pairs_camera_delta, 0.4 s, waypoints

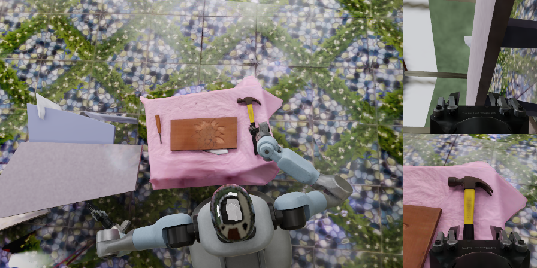R 286 -51 1819, -2 -36 93, 99 -15 -4, 56. L -599 381 1895, -72 -63 29, 17 24 95, 54. Camera 1853, -10 -25 -96

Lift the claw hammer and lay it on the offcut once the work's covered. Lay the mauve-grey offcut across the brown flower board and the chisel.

R: position x=-19 y=-21 z=+26 rotation rx=-0.8 ry=+1.4 rz=+0.8 grip=-1 | L: position x=-22 y=+14 z=+22 rotation rx=+0.1 ry=-4.0 rz=+1.6 grip=+1
